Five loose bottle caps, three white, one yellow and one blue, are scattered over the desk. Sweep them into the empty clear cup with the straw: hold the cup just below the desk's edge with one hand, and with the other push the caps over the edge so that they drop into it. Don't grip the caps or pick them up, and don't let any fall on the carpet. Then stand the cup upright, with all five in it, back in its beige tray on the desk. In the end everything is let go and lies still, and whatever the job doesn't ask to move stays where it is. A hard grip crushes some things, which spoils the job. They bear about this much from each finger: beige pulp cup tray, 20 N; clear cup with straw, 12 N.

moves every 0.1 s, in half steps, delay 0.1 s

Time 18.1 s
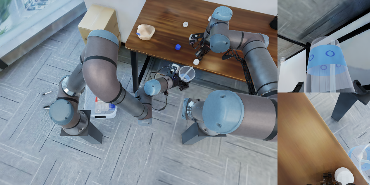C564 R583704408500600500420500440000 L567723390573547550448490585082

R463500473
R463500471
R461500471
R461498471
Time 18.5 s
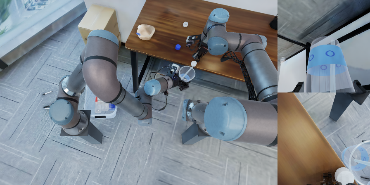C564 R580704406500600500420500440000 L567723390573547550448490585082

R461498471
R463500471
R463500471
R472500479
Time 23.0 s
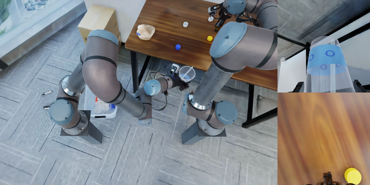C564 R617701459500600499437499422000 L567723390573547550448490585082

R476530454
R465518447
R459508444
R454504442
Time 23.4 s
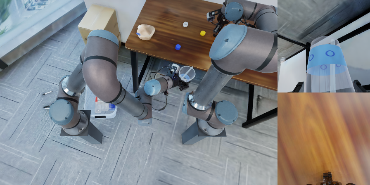C564 R614705453500600499437499422000 L567723390573547550448490585082

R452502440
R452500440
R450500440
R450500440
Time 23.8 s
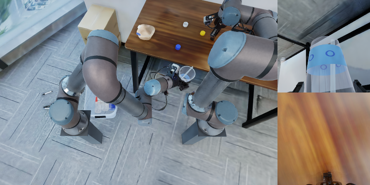C564 R608705446500600499437499422000 L567723390573547550448490585082

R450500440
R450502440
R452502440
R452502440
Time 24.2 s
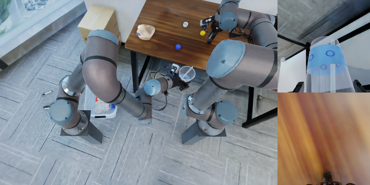C564 R602705439500600499437499422000 L567723390573547550448490585082

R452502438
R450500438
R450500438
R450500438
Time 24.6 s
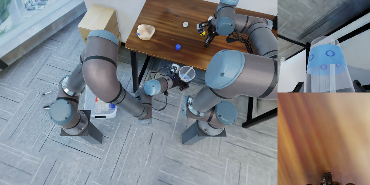C564 R597705433500600500437500422000 L567723390573547550448490585082

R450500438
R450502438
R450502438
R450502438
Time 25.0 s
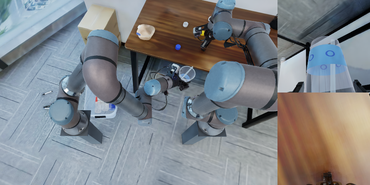C564 R591705425500600500437500422000 L567723390573547550448490585082

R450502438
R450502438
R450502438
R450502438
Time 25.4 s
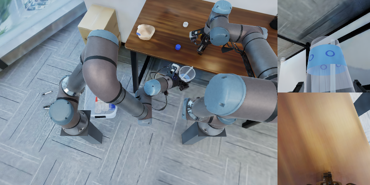C564 R586705418500600500437500422000 L567723390573547550448490585082

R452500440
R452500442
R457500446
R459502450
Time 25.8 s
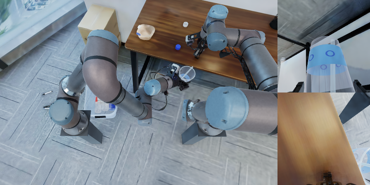C564 R579704410500600500437500422000 L567723390573547550448490585082

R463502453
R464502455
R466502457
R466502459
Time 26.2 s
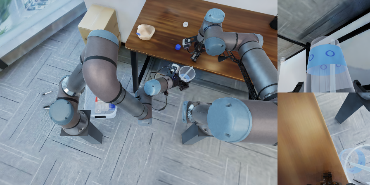C564 R575705405500600500437500422000 L567723390573547550448490585082

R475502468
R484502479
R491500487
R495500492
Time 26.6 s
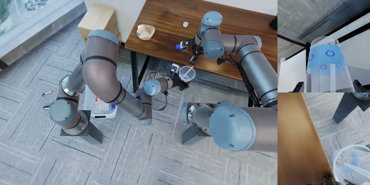C564 R572705401500600500437500422000 L567723390573547550448490585082

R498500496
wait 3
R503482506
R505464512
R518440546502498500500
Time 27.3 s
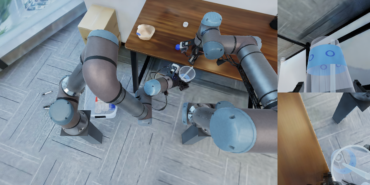C564 R572704401500600499437499422000 L567723390573547550448490585082

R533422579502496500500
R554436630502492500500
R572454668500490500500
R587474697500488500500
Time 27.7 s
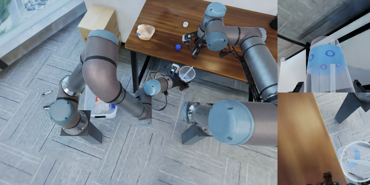C564 R576696411500600500439500421000 L567723390573547550448490585082

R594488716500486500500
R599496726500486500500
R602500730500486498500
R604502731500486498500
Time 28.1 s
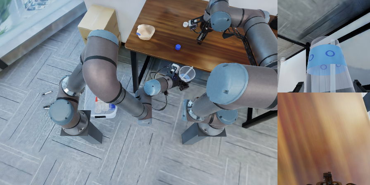C564 R586694437500600499443499418000 L567723390573547550448490585082

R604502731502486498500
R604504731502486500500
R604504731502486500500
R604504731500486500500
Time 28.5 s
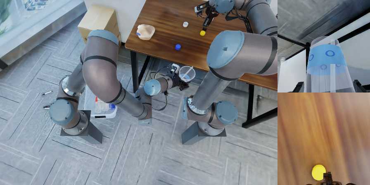C564 R598694464500600500448500415000 L567723390573547550448490585082

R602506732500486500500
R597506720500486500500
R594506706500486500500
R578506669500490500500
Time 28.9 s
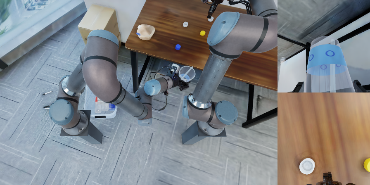C564 R609694488500600500452500412000 L567723390573547550448490585082

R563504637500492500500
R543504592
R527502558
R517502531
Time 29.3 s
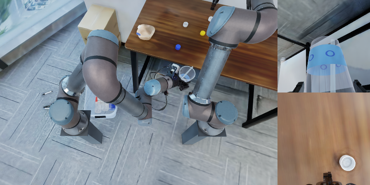C564 R616695506500600500455500410000 L567723390573547550448490585082

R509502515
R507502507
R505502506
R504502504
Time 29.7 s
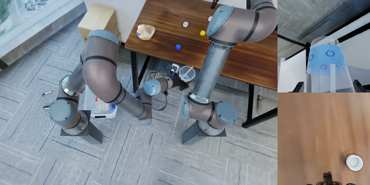C564 R618695508500600500456500410000 L567723390573547550448490585082

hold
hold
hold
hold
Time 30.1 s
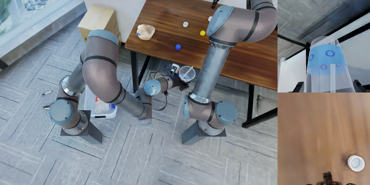C564 R618695509500600500456500410000 L567723390573547550448490585082

hold
R491500485
R483500471
R465498443500498500500
R448494416
R429496384500496500500
R415496359
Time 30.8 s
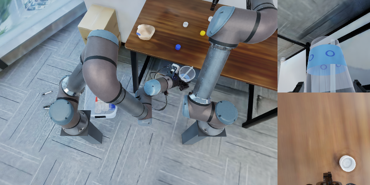C564 R614695501500600499457499410000 L567723390573547550448490585082

R412498354500494500500
R414498353
R428498376
R440498399
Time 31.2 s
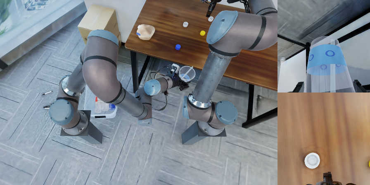C564 R604695484500600499458499409000 L567723390573547550448490585082

R459498431
R474498458
R486498477
R493498489
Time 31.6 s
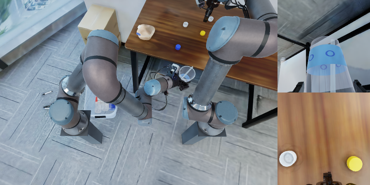C564 R599695476500600499459499409000 L567723390573547550448490585082

R496498496
hold
hold
R502500504
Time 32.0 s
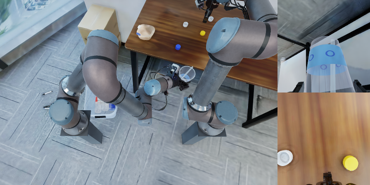C564 R598695475500600499459499409000 L567723390573547550448490585082

R502500504
R502500504
R502500504
hold
hold
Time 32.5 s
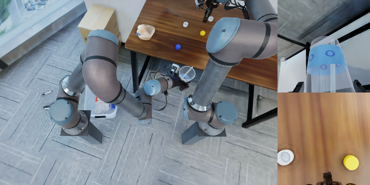C564 R599695476500600500459500409000 L567723390573547550448490585082

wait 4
R510518495
R517534490
R523552486
R527564483
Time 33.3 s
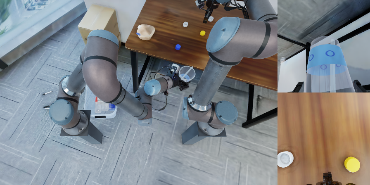C564 R600697475500600499459499409000 L567723390573547550448490585082

R514556473
R500544462
R487526449
R478514440
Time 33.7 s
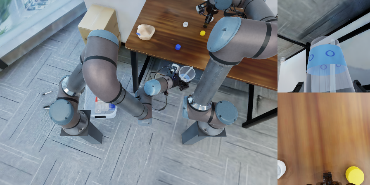C564 R601704472500600499459499409000 L567723390573547550448490585082

R474506434
R469502431
R467500429
R467500429
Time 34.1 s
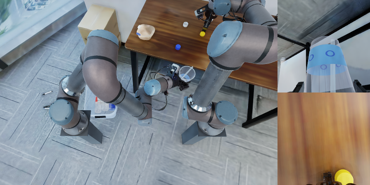C564 R599705464500600499459499409000 L567723390573547550448490585082

R467500429
R467498429
R467498429
R465498429
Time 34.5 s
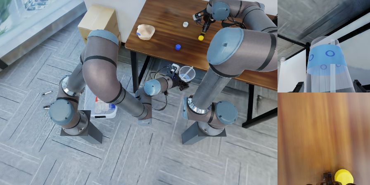C564 R595705455500600499459499409000 L567723390573547550448490585082

R465498429
R465500429
R467500429
R467500429
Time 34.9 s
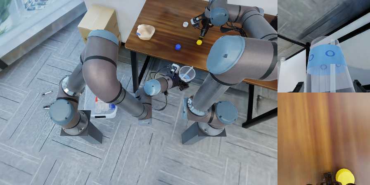C564 R591705448500600499459499409000 L567723390573547550448490585082

R467500429
R467498429
R467498427
R467498427
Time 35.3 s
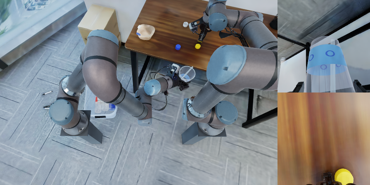C564 R587705438500600499459499409000 L567723390573547550448490585082

R467500427
R465500427
R465500427
R465500427
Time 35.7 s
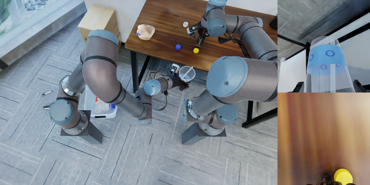C564 R583705430500600499459499409000 L567723390573547550448490585082

R467500427
R467500427
R467500427
R467500427
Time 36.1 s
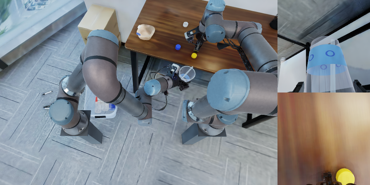C564 R579705421500600499459499409000 L567723390573547550448490585082

R467500429
R467500431
R470500435
R472502440
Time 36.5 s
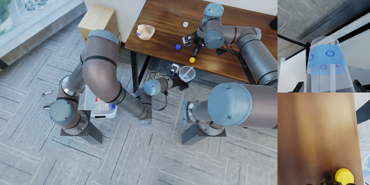C564 R576705413500600499459499409000 L567723390573547550448490585082

R475502444
R477502446
R477500450
R477500450
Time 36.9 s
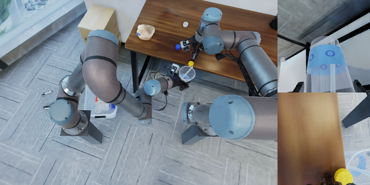C564 R573705407500600499459499409000 L567723390573547550448490585082

R483500463
R488500475
R493500485
R497500492
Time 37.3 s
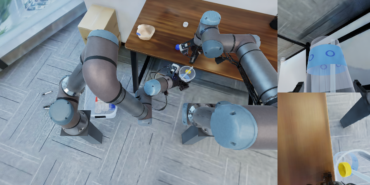C564 R571705402500600499459499409000 L567723390573547550448490585082

R497500494
hold
hold
hold
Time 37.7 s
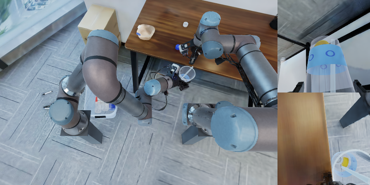C564 R570705401500600499459500409000 L567723390573547550448490585082

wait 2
R503482508
R505464514
R520440546
R535422577
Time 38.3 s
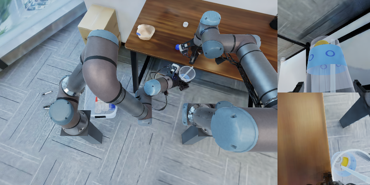C564 R571702402500600499459499409000 L567723390573547550448490585082

R558436625
R574454664
R588474695
R596488712502502500500
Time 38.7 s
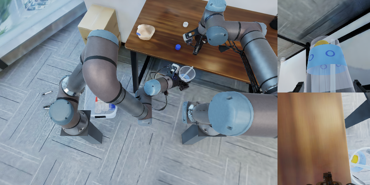C564 R577695417500600499459499409000 L567723390573547550448490585082

R601496722
R603500725
R606502727
R606502729500502500500
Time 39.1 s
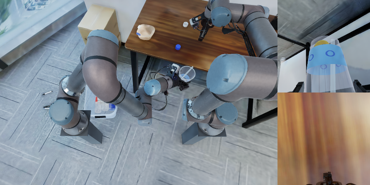C564 R589694443500600500458500409000 L567723390573547550448490585082

R606504729
R606504729
R604504727500504500500
R603504725
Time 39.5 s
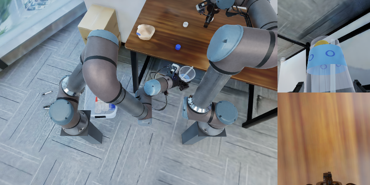C564 R601694471500600500458500409000 L567723390573547550448490585082

R598504714
R595506702
R578506667
R565504635
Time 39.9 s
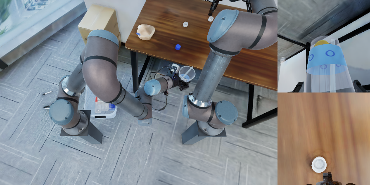C564 R611694493500600500456500410000 L567723390573547550448490585082

R545504590
R527502556
R517502531
R509502515
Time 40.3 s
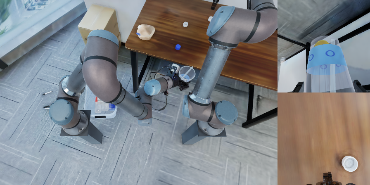C564 R617695507500600500456500410000 L567723390573547550448490585082

R505502508
R504502504
hold
hold
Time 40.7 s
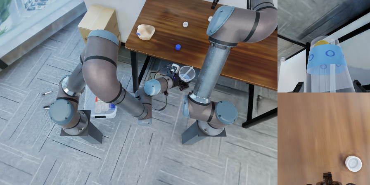C564 R618695508500600500456500410000 L567723390573547550448490585082

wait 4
R505516493
R515532487
R518548480
R520558478
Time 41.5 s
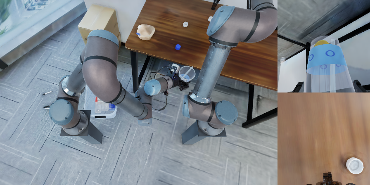C564 R619698507500600500456499410000 L567723390573547550448490585082

R509550465
R496538456
R480522440
R469510427
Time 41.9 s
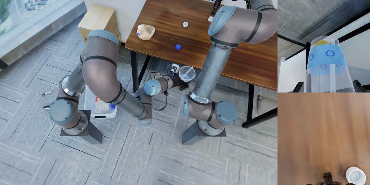C564 R620704502500600500456499410000 L567723390573547550448490585082

R462504417
R456500412
R453500408
R451498404
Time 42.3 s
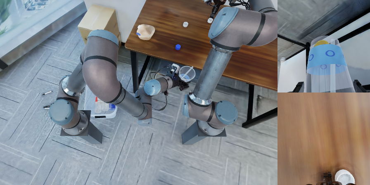C564 R615705493500600500456500410000 L567723390573547550448490585082

R451498404
R451498402
R451498402
R451498404
